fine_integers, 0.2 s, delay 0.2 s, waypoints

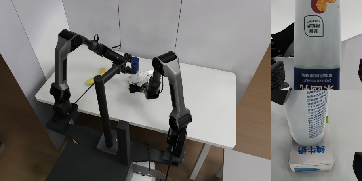R 292 -30 77, 71 50 -50, 58 -82 0, 96. L 347 14 148, 16 -84 -51, 98 19 0, 83. Camera -629 -276 1030, 66 19 -73, 28 -96 0
29165,-2978,7694,-23720,-7536,-13637,9567,34653,1370,14842,14121,17129,-8087,8335

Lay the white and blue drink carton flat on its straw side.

29222,-2932,7800,-23704,-7524,-13737,9636,33254,6170,18842,14154,17187,-8070,8342
